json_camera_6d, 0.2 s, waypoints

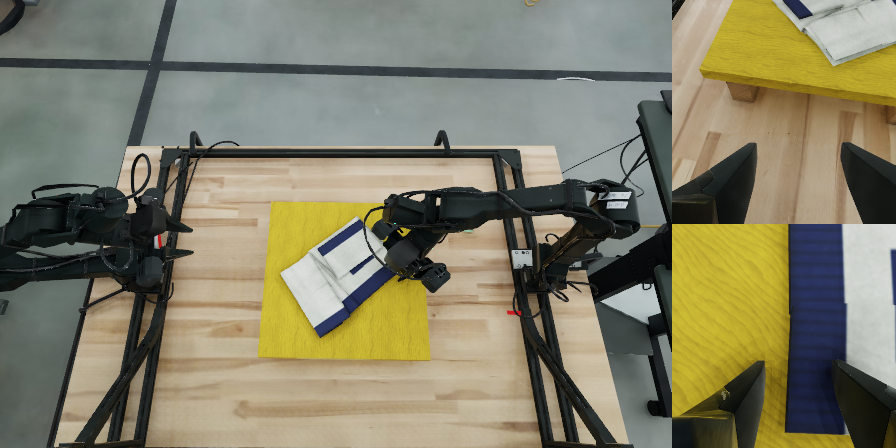R 132 104 963, -37 63 69, -66 -70 29, 36. L -302 35 876, 75 16 65, 16 90 -41, 44. Camera 1041, 0 -41 -91
{"right": {"position": [0.132, 0.104, 0.963], "rotation": [-0.660, 0.348, -0.666, -0.656, -0.699, 0.285], "gripper": 0.036}, "left": {"position": [-0.302, 0.035, 0.876], "rotation": [0.646, -0.411, -0.643, 0.164, 0.898, -0.409], "gripper": 0.044}}

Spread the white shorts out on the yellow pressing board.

{"right": {"position": [0.132, 0.104, 0.963], "rotation": [-0.660, 0.348, -0.666, -0.656, -0.698, 0.286], "gripper": 0.037}, "left": {"position": [-0.302, 0.035, 0.876], "rotation": [0.648, -0.412, -0.641, 0.165, 0.897, -0.410], "gripper": 0.044}}
